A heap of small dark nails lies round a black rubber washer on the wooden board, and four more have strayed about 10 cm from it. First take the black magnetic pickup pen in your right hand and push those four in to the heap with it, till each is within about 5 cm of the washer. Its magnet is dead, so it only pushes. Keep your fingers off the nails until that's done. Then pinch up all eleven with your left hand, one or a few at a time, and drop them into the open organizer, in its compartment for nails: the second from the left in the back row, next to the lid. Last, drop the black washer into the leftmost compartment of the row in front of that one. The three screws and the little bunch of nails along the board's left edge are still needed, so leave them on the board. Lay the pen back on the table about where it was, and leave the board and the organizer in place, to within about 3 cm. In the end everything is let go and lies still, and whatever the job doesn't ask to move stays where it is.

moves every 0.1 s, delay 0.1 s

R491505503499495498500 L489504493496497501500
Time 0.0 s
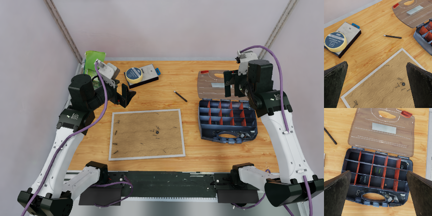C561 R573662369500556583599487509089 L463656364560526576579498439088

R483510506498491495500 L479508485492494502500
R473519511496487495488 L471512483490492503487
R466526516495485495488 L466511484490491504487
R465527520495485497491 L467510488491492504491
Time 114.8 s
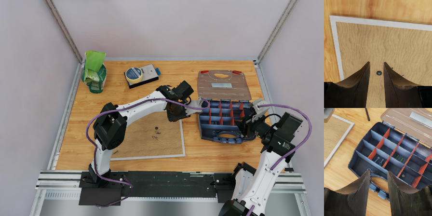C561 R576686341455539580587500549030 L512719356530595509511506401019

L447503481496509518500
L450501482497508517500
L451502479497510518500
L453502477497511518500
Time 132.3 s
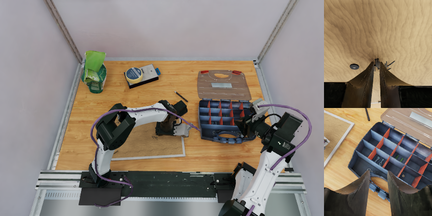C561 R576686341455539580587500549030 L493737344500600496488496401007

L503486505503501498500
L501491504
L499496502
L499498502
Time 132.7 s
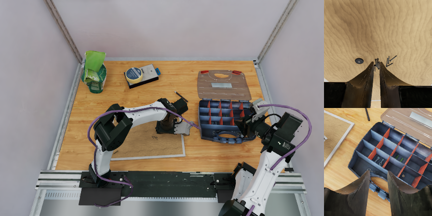C561 R576686341455539580587500549030 L494734345502600498487498401007

L499499502
L500499502
L500499503
L500499502
L500499503
L500499502
L500499502
L500499503
L500499503
L500498503
L500498502
L496479503500495499500
L492461504500490498500
L506450511502487491500
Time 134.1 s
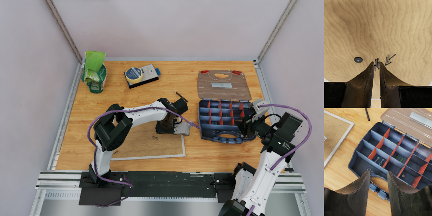C561 R576686341455539580587500549030 L493732345501600498488498401007

L520448518504485485500
L532465521505486482500
L537483521505488481500
L533496519503490484500
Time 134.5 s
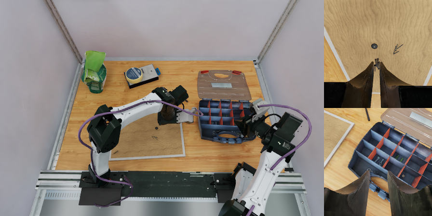C561 R576686341455539580587500549030 L499717350515599505498505400007

L539499522503489482500
L547497526504488480500
L546499525503488481500
L549500522503489481500
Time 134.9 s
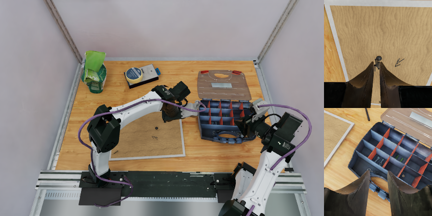C561 R576686341455539580587500549030 L508714354528596510506508401007

L551500519502490481500
L552498517502491481500
L556494521504490479500
L557493523504488478500
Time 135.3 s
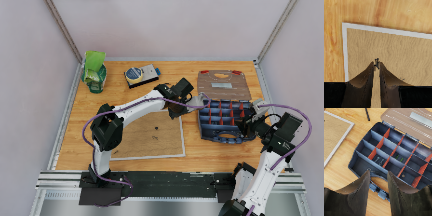C561 R576686341455539580587500549030 L518712359540590515517509402007

L552494521504489480500
L553493526505488479500
L553492529506487478500
L548492528506488480500
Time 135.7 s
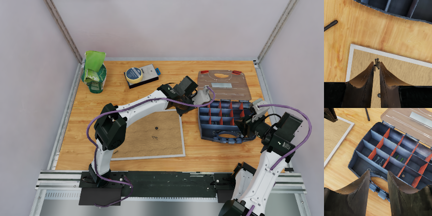C561 R576686341455539580587500549030 L529710364551583523527510404007

L550490528507487479500
L552488529507487478500
L549488527507488479500
L552487529507487477500
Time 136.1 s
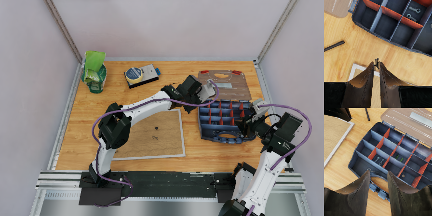C561 R576686341455539580587500549030 L539708369560574531538508408007

L552485530507486476500
L549485529507487478500
L551484530507487476500
L552482530507486475500
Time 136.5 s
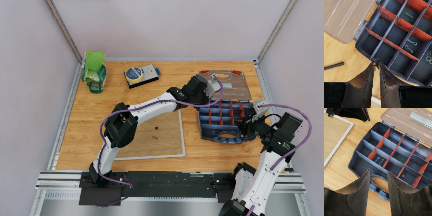C561 R576686341455539580587500549030 L550706374567562539547505412007

L546484527507488477500
L539498522504489483500
L530510517502491488500
L524514515501492492500
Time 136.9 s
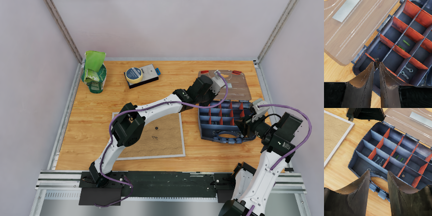C561 R576686341455539580587500549030 L560704379571552547555501416007

L524512516503494491500
L525505517505495489500
L526498517506496487500
L525494516507496487500
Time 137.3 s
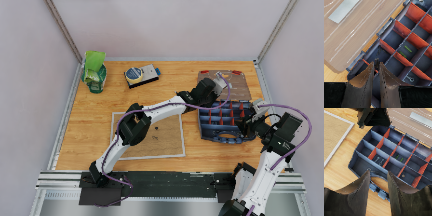C561 R576686341455539580587500549030 L564710382571551549557499418007

L520495511506498490500
L516497507505499492500
L513501504504500494500
L512504503504501495500
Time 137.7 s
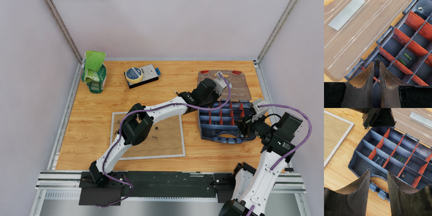C561 R576686341455539580587500549030 L566710383572547550558499418007

L511508501503502497500
L511509502503502497500
L510509502503502497500
L510509502503501497500
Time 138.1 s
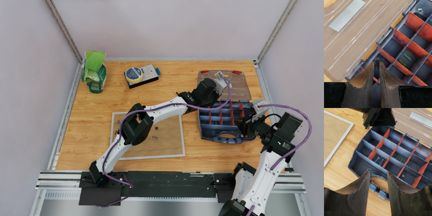C561 R576686341455539580587500549030 L567710383573547550557499418007

L510508502503501497500
L510508502503501496500
L510508502503501496500
L510508502503501496500
L510508502502501497500
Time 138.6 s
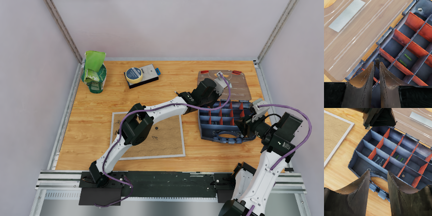C561 R576686341455539580587500549030 L567710383573546550557500418007

L510509501502501497500
L509508501502501497500
L509504501502501496500
L508501502503501496500
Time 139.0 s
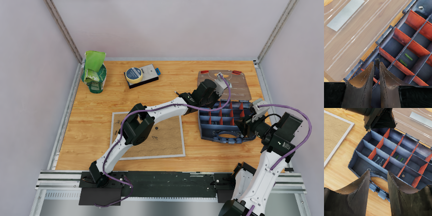C561 R576686341455539580587500549030 L567711383573547550557500418007

L508501502503500496500
L508502502502500496500
L507502502502500497500
L507502501502500497500
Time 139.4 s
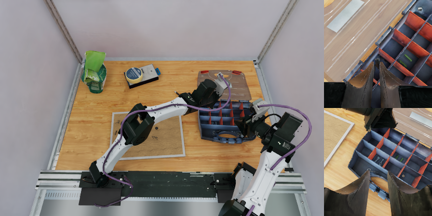C561 R576686341455539580587500549030 L567711383573546550557500418007

L507502502502500497500
L507502502502500497500
L507502502502500497500
L507502502502500497500
L507502502502500497500
L506502502502500497500
L505501502502500497500
L503499501
L501499501
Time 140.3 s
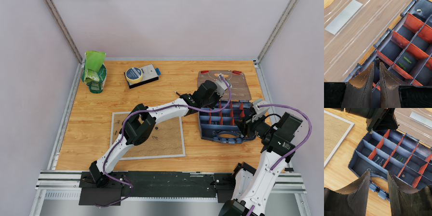C561 R576686341455539580587500549030 L569712383574544550556500417007

hold
L499502500
L498503500
L498503500
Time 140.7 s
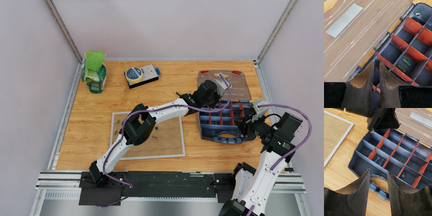C561 R576686341455539580587500549030 L570711384575542551556500417007

L498503500
L498509500
L498514500
L498517500
L498516500
L499515500
L499513500
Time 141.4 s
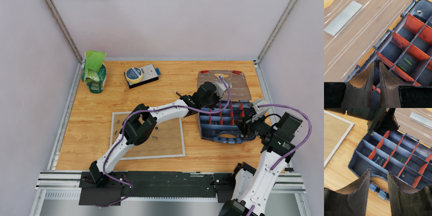C561 R576686341455539580587500549030 L569714384575543551556500417007

L499513500
L498515500
L498515500
L498513500
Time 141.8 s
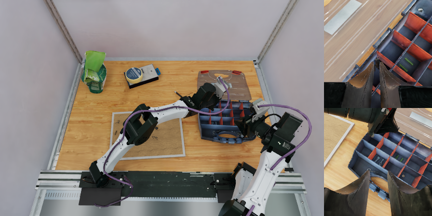C561 R576686341455539580587500549030 L570716384575542551556500417007

L498509500
L498506500
L498505500
L498506499
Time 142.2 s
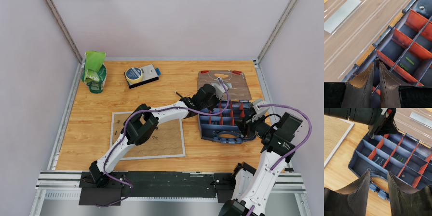C561 R576686341455539580587500549030 L570717384575542551556500417007

L497505499
L497506499
L497506499
L498504500
L498504500
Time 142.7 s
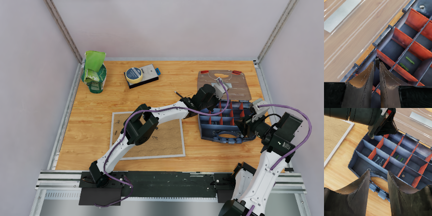C561 R576686341455539580587500549030 L570718384575542551556500417007

L498504500
L498504500
L498504500
L498504500
L498504500
L498503500
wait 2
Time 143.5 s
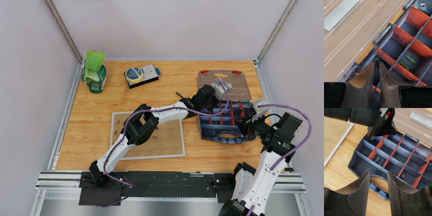C561 R576686341455539580587500549030 L569719383575543551556500417007

hold
hold
L499499501500500500514
L499499501500500500512
L500499500500500500509
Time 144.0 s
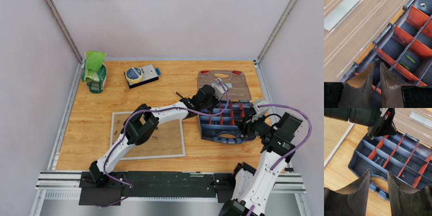C561 R576686341455539580587500549030 L569719383575543551556500417014

hold
hold
hold
L484500501497500505500
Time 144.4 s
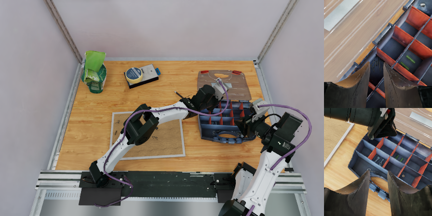C561 R576686341455539580587500549030 L569719383575543551556500417019

L469499502495500510500
L470499500495500510500
L463488492495504512500
L459476487497508513500
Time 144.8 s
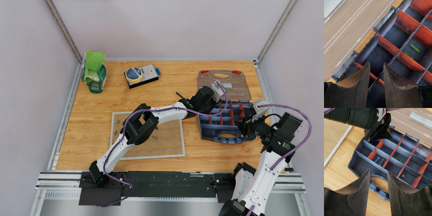C561 R576686341455539580587500549030 L565724382572550548556501417019

L463476484497509512500
L461476482498510513506
L459478479498512513506
L459484478497511514505
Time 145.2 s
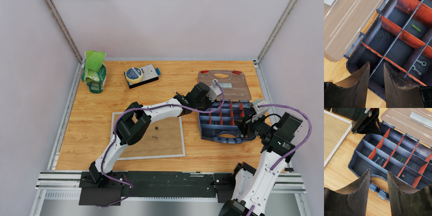C561 R576686341455539580587500549030 L556720378569559542549505413022

L455485477496512515500
L455484477496513515500
L457486477496512514500
L454488475496513516506
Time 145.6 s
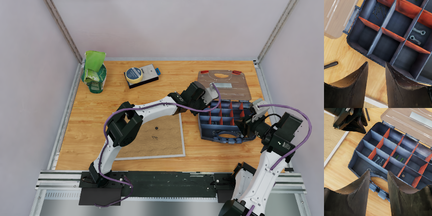C561 R576686341455539580587500549030 L546718372565569533538509408024

L452490473496514516506
L456492475496513515500
L452493473495513516500
L451493473495514517500
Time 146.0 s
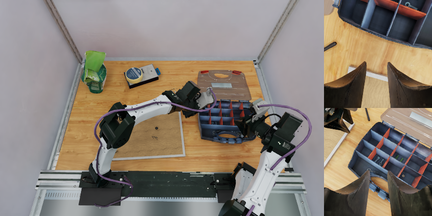C561 R576686341455539580587500549030 L536717366558578525526511404030

L455495474495512515500
L451496475496512517500
L448498476497512518500
L452498480497510517500
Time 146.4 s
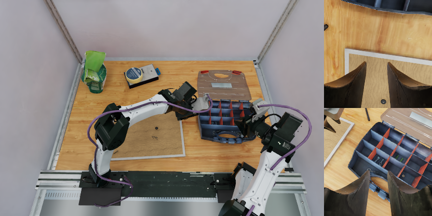C561 R576686341455539580587500549030 L526718360549586517513512402030

L451499476497511518500
L451500473497513519500
L457499476497511516500
L455499473497512517500
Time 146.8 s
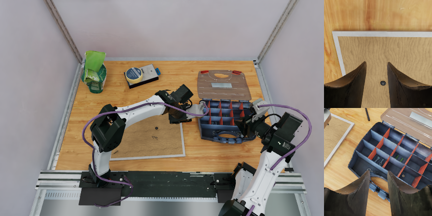C561 R576686341455539580587500549030 L515720355538592510500511401030

L455499470497514518500
L460498473497512516500
L456499473497513517500
L453500472497513518500
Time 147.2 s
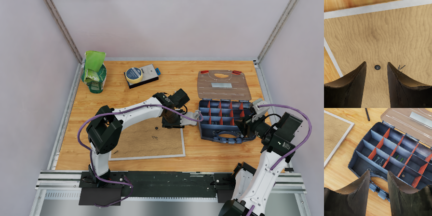C561 R576686341455539580587500549030 L506722350527596505488509401030

L455500475497512517500
L452499474496513519500
L452499475496513519500
L455499476497512518500
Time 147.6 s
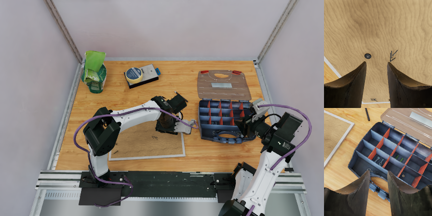C561 R576686341455539580587500549030 L497725345515599502476505403030

L463505480497510515500
L474508487498508512500
L481511492499507510500
L486511495499506509500
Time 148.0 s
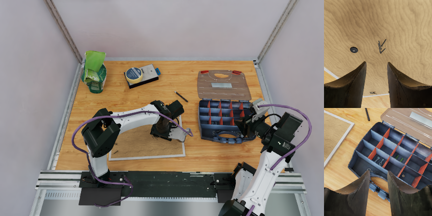C561 R576686341455539580587500549030 L490728341504600499467501405030

L488512495499505508500
L489512495498504508500
L491510494498503506500
L494506494497502504500
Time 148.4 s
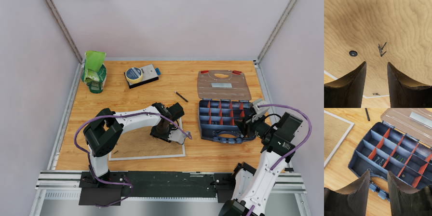C561 R576686341455539580587500549030 L490731341502600501464502407030

L497504494497502502500
L499503494497501501500
L497503493496501502500
L495503491496501503500
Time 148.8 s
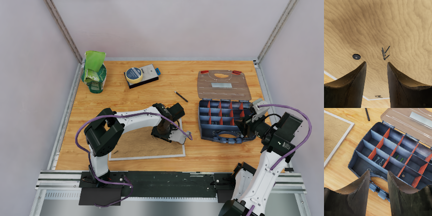C561 R576686341455539580587500549030 L491732342504600502463504407030

L493503490495501504500
L492503489495501504500
L492503489495501504500
L491503489495501504500
L491503489495501504500
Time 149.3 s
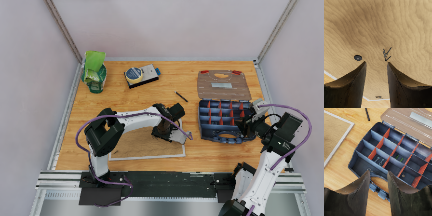C561 R576686341455539580587500549030 L492732342505600503463504407030

L490503488494501504500
L491502489494501504500
L491502489494501504500
L490502489495501505500
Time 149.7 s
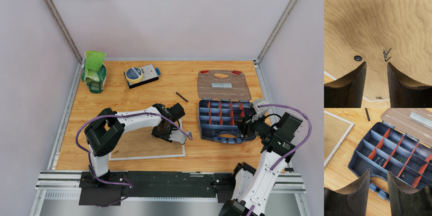C561 R576686341455539580587500549030 L492732342505600503463504407030

L490502489495501505500
L490502489495501505500
L490502489495501505500
L490502489495501505500
L490502489495501505500
L492502490495501504500
L492501491496500504500
L493501493496500503500
L494500495497500502500
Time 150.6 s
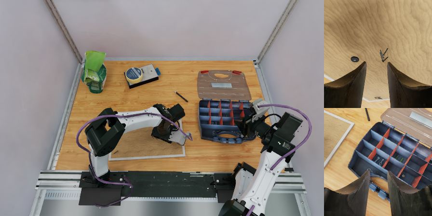C561 R576686341455539580587500549030 L491733341504600501462502408030

L495500495498500502500
L495500496
L495500496
L495500496
L495500496
L495500496
L496500496
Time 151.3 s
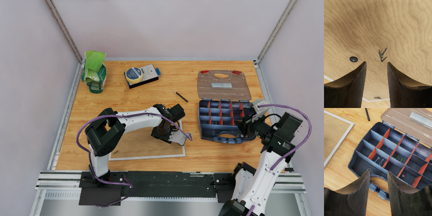C561 R576686341455539580587500549030 L491733341503600500462501408030

L497500497
L498500498
hold
hold
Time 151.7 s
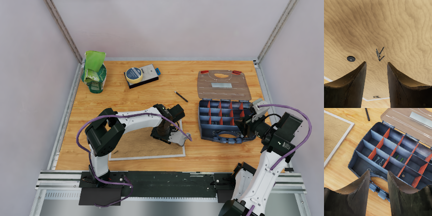C561 R576686341455539580587500549030 L490733340502600499462500408030

hold
L500503500499499500500
L501506500499498500500
L502509500499497500500
L503511501500496500500
L503508502500498499500
L505505504501500498500
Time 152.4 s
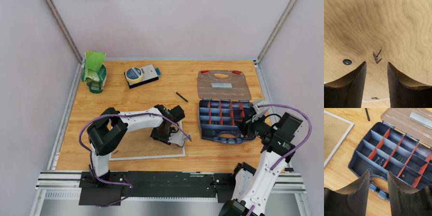C561 R576686341455539580587500549030 L489735339499600497462497408030

L506505505502501497500
L507507505502500497500
L506510504502500497500
L506508505502500497500
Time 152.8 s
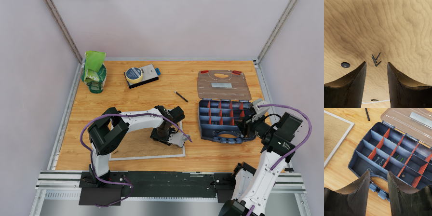C561 R576686341455539580587500549030 L489737339499600497462497407030

L505508503502500497500
L504507503502500497500
L504506503502500497500
L504504503502500497500
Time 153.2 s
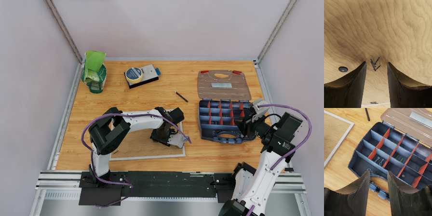C561 R576686341455539580587500549030 L489739339499600497462497407030

L503504502
L503504502
L503504502
L503504502
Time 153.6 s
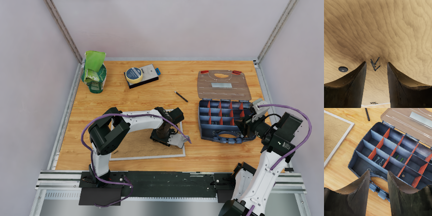C561 R576686341455539580587500549030 L489739339499600497462497407030

L503504502
L503504502
L503504502
L503504502501500498495
L503504502501500498495
L503504502501500498492
L504504501501500498492
L503504501500500498492
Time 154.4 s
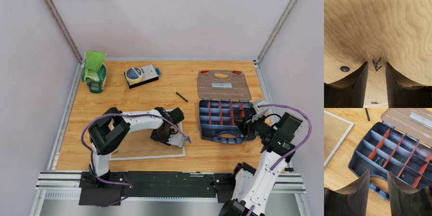C561 R576686341455539580587500549030 L489739339500600498462498407023

L503504500500500498492
L503504501500500498492
L503504501500500498492
L503504502500500498494
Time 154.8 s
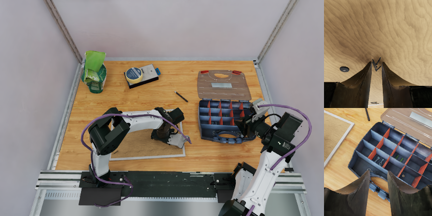C561 R576686341455539580587500549030 L489739339500600498462498408012

L504504502501500498495
L504504502501500497495
L504504503501500497495
L504504503501500498495
